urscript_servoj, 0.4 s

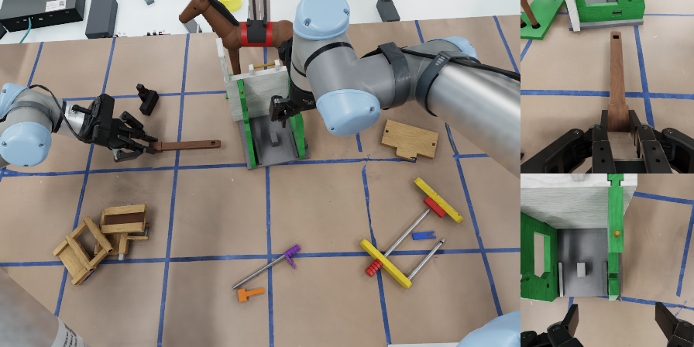R joints 104 -68 94 -122 -91 5, 587 -91 145, 8 2 -100, 16 -99 0, 87. L joints -67 -121 -104 -64 49 118, 599 293 40, 2 -70 -71, -100 -4 0, 26. Camera 175 -20 791, 40 4 -91, -2 -100 -5
servoj([1.8214, -1.1915, 1.6369, -2.1218, -1.5845, 0.0921]) # right
rq_move(2) # right
servoj([-1.1750, -2.1102, -1.8234, -1.1165, 0.8499, 2.0522]) # left
rq_move(179) # left

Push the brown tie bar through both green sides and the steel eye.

servoj([1.8223, -1.1791, 1.6422, -2.1403, -1.5850, 0.0929]) # right
rq_move(116) # right
rq_move(254) # left
